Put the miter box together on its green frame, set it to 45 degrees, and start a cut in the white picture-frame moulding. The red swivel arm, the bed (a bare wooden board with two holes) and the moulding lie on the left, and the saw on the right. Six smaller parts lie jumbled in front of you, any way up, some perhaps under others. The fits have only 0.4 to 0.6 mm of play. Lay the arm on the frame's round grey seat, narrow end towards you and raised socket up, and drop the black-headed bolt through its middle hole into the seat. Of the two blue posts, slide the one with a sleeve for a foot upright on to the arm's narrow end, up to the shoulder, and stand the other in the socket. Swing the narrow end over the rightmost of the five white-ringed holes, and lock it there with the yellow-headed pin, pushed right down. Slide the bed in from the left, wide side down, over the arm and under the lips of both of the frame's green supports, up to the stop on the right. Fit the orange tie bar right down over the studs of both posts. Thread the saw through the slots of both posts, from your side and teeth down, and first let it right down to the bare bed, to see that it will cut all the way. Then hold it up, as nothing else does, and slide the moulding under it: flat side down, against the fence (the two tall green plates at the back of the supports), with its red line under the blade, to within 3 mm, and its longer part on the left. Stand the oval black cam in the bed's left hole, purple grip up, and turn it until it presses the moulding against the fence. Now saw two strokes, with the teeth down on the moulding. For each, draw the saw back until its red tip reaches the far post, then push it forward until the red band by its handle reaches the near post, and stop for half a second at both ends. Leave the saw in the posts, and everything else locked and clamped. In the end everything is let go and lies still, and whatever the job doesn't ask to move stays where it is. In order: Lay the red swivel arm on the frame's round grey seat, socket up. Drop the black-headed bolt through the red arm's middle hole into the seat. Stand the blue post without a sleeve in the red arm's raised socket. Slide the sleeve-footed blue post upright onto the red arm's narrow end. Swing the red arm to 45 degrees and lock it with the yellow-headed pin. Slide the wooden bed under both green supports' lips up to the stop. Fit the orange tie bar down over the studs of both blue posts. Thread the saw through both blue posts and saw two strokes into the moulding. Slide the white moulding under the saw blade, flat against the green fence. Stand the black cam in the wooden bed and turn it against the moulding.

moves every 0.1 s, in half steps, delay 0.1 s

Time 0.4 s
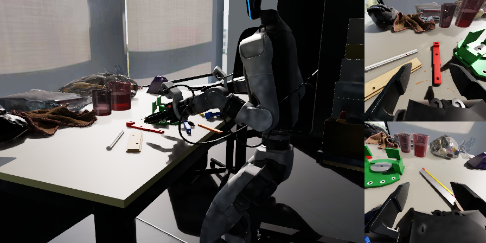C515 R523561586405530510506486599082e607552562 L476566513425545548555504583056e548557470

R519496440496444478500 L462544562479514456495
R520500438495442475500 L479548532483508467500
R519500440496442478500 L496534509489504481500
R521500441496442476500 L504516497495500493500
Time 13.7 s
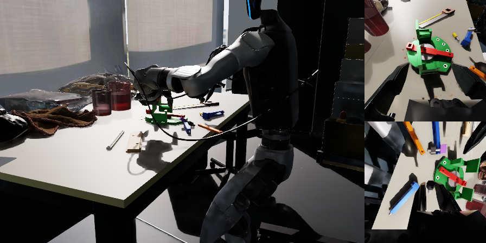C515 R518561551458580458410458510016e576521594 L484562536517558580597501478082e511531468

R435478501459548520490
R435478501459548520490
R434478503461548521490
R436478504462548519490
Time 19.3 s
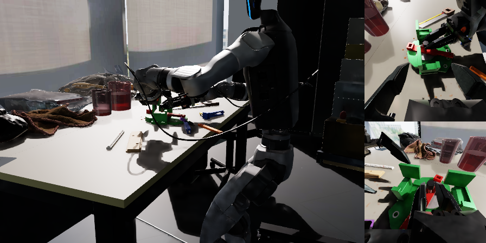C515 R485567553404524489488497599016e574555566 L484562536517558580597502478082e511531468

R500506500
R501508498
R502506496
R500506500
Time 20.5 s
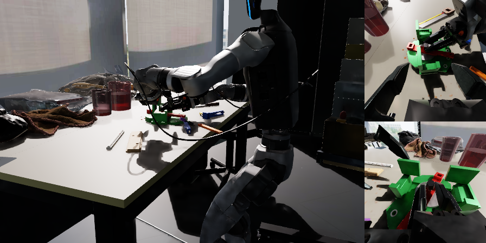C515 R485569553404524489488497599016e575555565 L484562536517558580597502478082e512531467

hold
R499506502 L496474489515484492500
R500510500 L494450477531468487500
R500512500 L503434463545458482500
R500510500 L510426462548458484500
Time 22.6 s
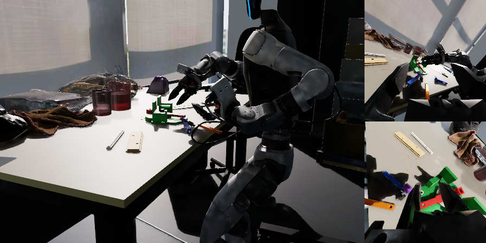C515 R496560535441561448424478561035e559536581 L519546496440479577575451545082e584531451

R528516467527452473505 L510506503
R525516468527452473500 L505502503e508500506
R522516466526452475500
R521518468528452476500
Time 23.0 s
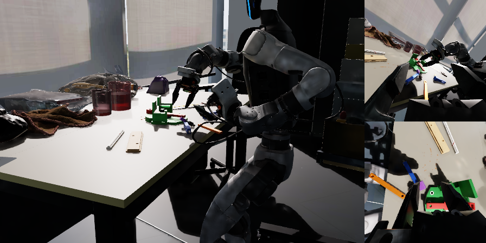C515 R501562527470578445406484529040e549526578 L520546496439480577573449544082e585530451

R519522471528452476500
R516524472527454478500
R513536475525458481500
R508544475522464482500
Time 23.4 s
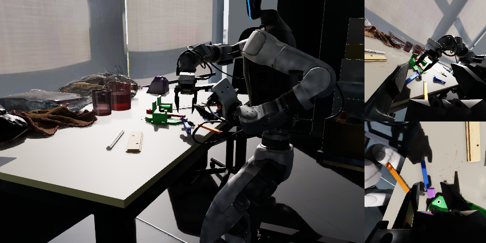C515 R507568518502590456400498492040e541520569 L520546496440480577574449544082e585530451

R499528488513480491500
R489508504505494498500
R487494509
R488492505
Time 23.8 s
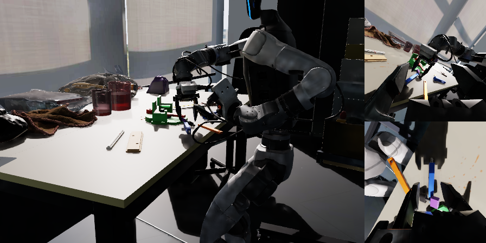C515 R507572517508591460401502484040e538520564 L520546496440480577574449544082e585530451

R487492503
R487492503
R490492502
R494494499
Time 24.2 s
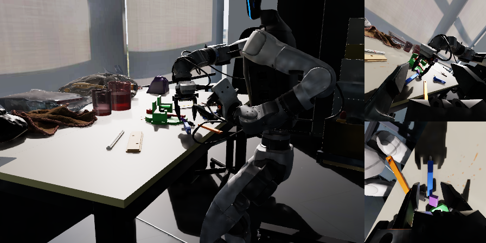C515 R506571518507591460401501486040e538520564 L520546496440480577574449544082e585530451

R496496498
hold
hold
hold
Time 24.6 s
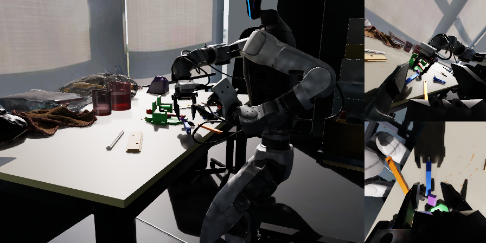C515 R506571518507591459401501486040e538520564 L520546496440480577574449544082e585530451

hold
R503514499504502502489
R505530498504504504489
R505538498503502504495
R505538498
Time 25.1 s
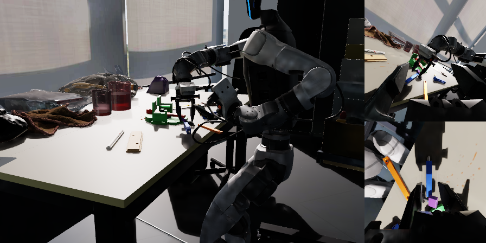C515 R507574517505592460401500488030e538521564 L520546496440480577574449544082e585530451

R502526496
R501518498
R503510499502500501470
R503508499503500499470
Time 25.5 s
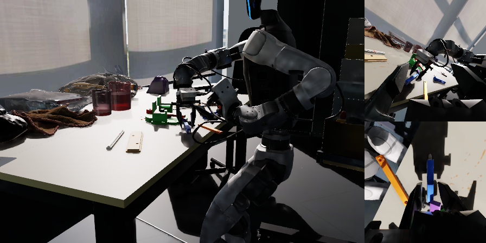C515 R506577517504592461401499488015e539523563 L520546496440480577574449544082e585530451

R504506500501500498485
R504506502501500498489
R504506502501500498488
R504506502500500500488
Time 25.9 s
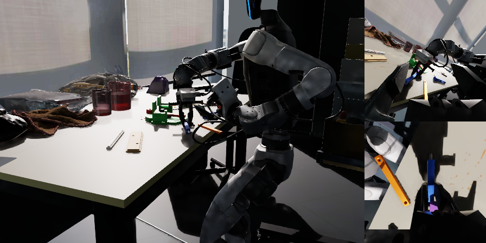C515 R506577517504592461401499488012e539523563 L520546496440480577574449544082e585530451

R504506502
R504506502
R504506502
R504506502
R504506502
R504506502
R504504500
R504506502
R504506502
R504506502
R504504502
R504504502
R504506502
R505496471
R506486443500500500490
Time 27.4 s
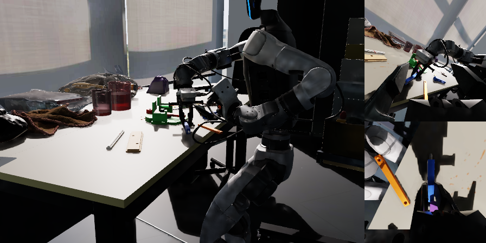C515 R506577516504592461401499488012e538523562 L520546496440480577574449544082e585530451

R505476437489504504490
R500464446480508508490
R498456463468512515490
R497452474460514518490 L500498500
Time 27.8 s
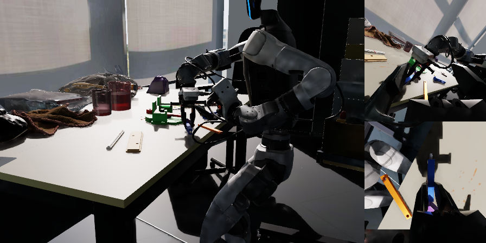C515 R508573507497587451401493493012e540527563 L520546496440480577574449544082e585530451

R495450488452516525490 L500498500502498501500
R492448494446518531490
R492444507446524536490
R491436513449526539490
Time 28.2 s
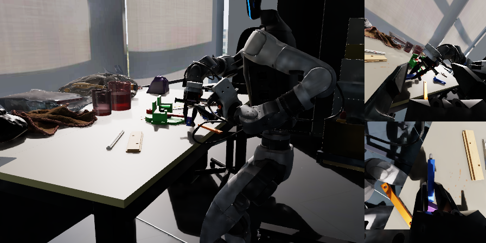C515 R508569509480571432402481510012e549534571 L520546496439480577573449545082e585531452

R489428526454528542490 L491494536502500501482
R490424538456532543490 L480490571502500501482
R494420553460536545490 L475484595500502500464
R501416561463536546490 L476486597498502499473
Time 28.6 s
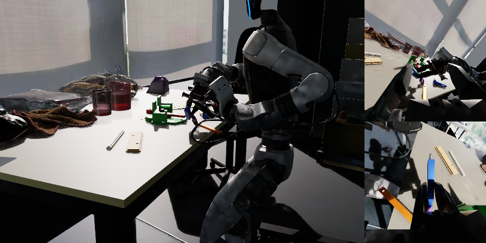C515 R508562518451546426413469538012e566541580 L517544506439478576574449545052e583536454

R509410567466538550490 L475486595498502499484
R512408573469540549490 L472488591
R509426545479524537490 L484492559
R502448514490508524490e526504497 L497498528
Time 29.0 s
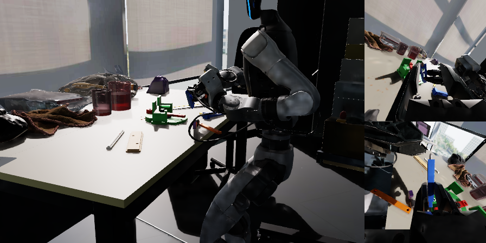C515 R510552531426521436434460563012e582543584 L512542520440479577575450545037e579544458

R499468497496498512490e503506495 L503500508
R502484496497498505490 L503496504
R503488495 L503494504
R503490495 L503494504
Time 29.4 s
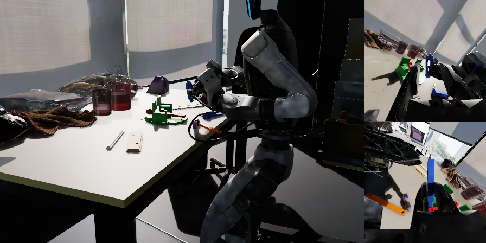C515 R510549531425517436435458564012e585543583 L512542521440480577574450545037e578546459

R503492495 L503496504
R502494496
R501496498
hold
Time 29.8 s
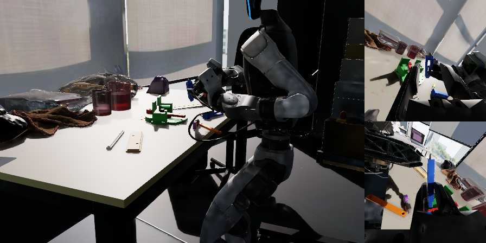C515 R510548531426516435435458564012e585544583 L512542521440480577574450545037e578546459

hold
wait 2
L493498510499502502500
L487498518498504504500
L482498522497504505500
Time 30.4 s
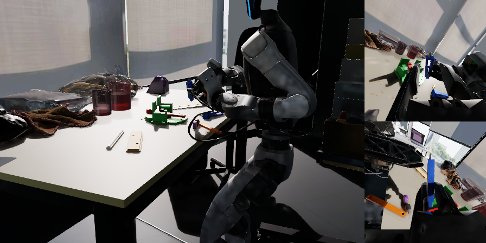C515 R510548531426515435435458564012e585544583 L511541523441478578575451544037e576547459

L482500522496504503500
L485504521
L486504520
L491504513498500499464
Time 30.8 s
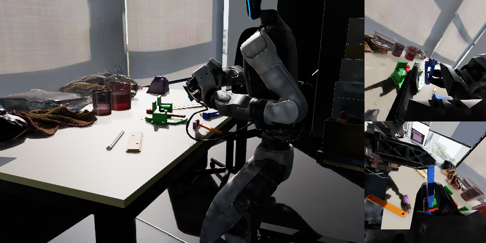C515 R510548531426515435435458564012e585544583 L508540527443478579577453543029e572550461

L496504507500500500464
L499504502500500500479
L500504500500502500483
L500504500500502500483
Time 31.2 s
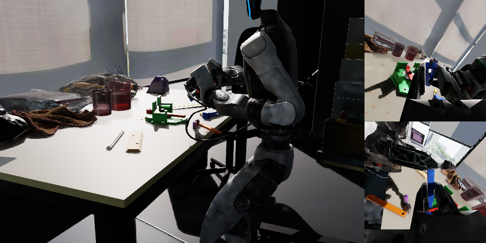C515 R510548531426516435435458564012e585544583 L507540527442478579577453543018e571551461

L500502500500500500483
hold
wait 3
R500500500500500500514
R500500500500500500512
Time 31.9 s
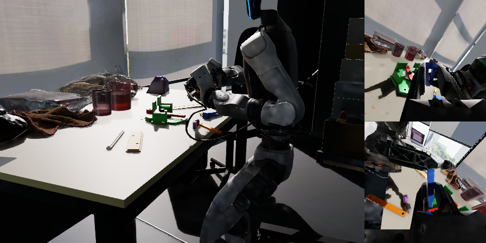C515 R510548531426515435436458564018e585544583 L507541527442479579577453543018e571551461

R500500500500500500509
hold
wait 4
R521494529501502498500 L459472524491494500490
R541488556500502496500 L419448549483488498490
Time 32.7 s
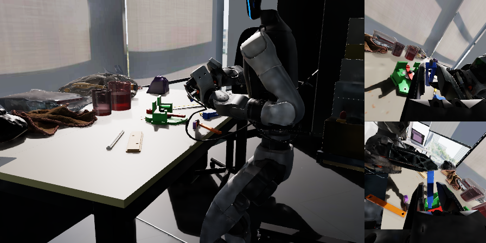C515 R511548535424517437437457565023e588540585 L504539531442481579576455546018e561554465

R537476581498502486500 L397438567474484498490
R524474586494500477500 L386444562470474496490
R480464611493510470528 L394480572455474491490
R459470622493514461528 L392500573452468489490
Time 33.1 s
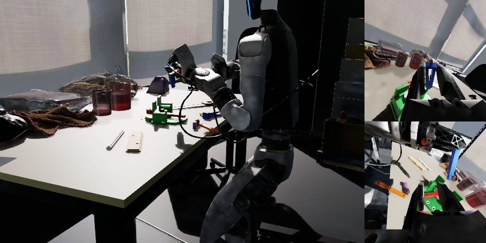C515 R515545549426526437432465565036e591532590 L487526543433490574572465560018e540557477

R432476627493516452540 L402528570445464488490
R422486629492520445528 L417548568445462490490
R410496625492522440518 L444572554445464493490
R410506622491522437505 L461582543448464496490
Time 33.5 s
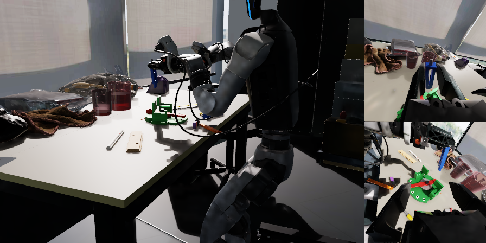C515 R497539570433546441430489571080e577522593 L472534556419517556554486583018e525551494

R444514588495518457500 L485588526458472499490
R484522559499516475500 L499586515470478503490
R506514528500508491500 L502548505484486505490
R500498513 L497510505495494506490
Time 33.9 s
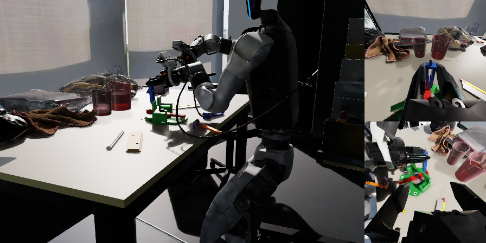C515 R493542578438556444433500575080e566519592 L473549558414527542544501590018e527551499

R498494513 L494488504499498506490
R499492511 L494486504
R498492508 L494486504
R498492504 L494484504
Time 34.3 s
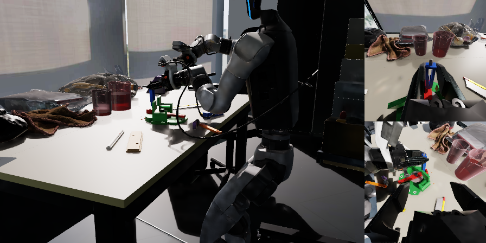C515 R493542579438556445434501575080e566519592 L473549559413527542544502590018e527551499

R498492504 L495486502
R497494501 L496490500
L496496498
hold
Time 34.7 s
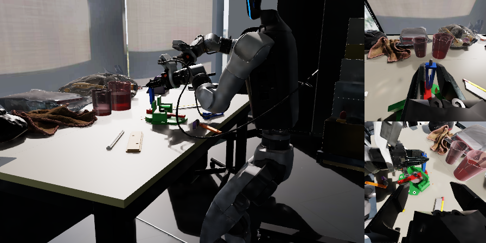C515 R493541579437555445434500576080e566518592 L472547559413525542544502590018e527551499

hold
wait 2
L498500499504500509490
L496500500509500518490
L501500503508502515490
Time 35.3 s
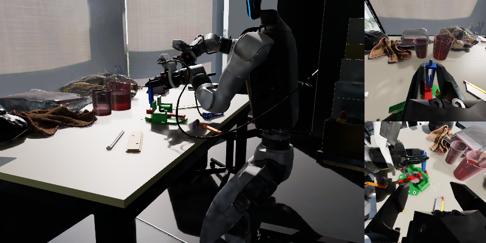C515 R493541579437555445434500576080e566518592 L471547559411520542543501590018e527551499

L501500503504502509490
hold
hold
L502504501
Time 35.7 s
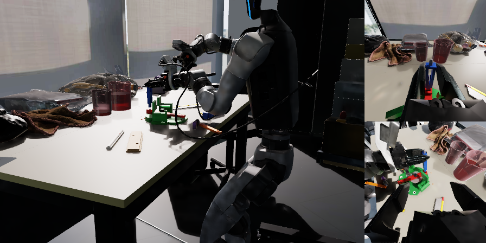C515 R493541579437555445434500576080e566518592 L471547559411516542543501590018e528552497

L503504499
hold
hold
hold
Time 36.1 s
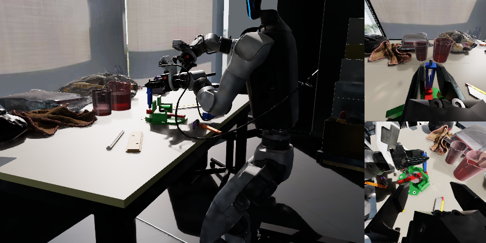C515 R493541579437555445434500576080e566518592 L471547559411516542543501590018e528552497

hold
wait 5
L499502502
L501504503497502501490
L501506503
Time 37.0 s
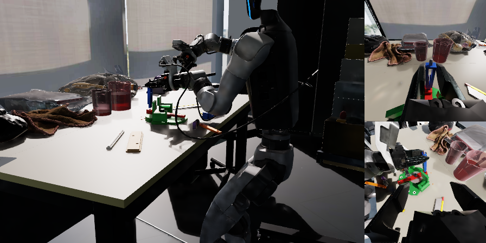C515 R493541579437555445434500576080e566518592 L471547559411516543544501590018e528552497

L499508502
L496508498
L495508497
L500508500
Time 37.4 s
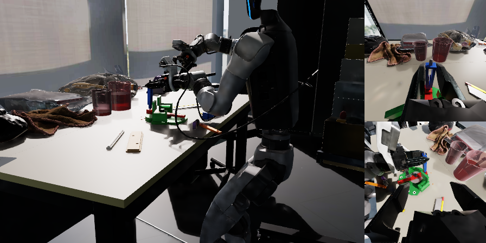C515 R493541579437555445434500576080e566518592 L471548559411516543544502590018e528552497

L505508503
L502506501
L496504500
L496506500
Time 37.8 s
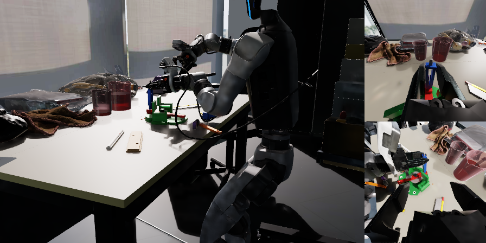C515 R493541579437555445434500576080e566518592 L472549559411516544544502590018e528553497

L498508499
L498504499
hold
hold
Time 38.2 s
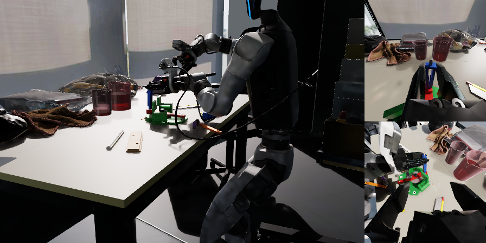C515 R493541579437555445434500576080e566518592 L471549559411516543544502590018e528553496

hold
L500508500
L500512500
L500514500503498499490
L500518500
L500512500500498500514
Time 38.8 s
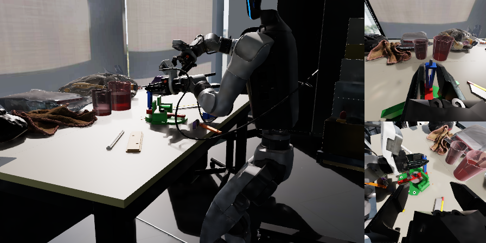C515 R493541579437555445434500576080e566518592 L471552558411516542543502590019e529553496

L501504503500500500505
L501504503
L502502501
L503502504
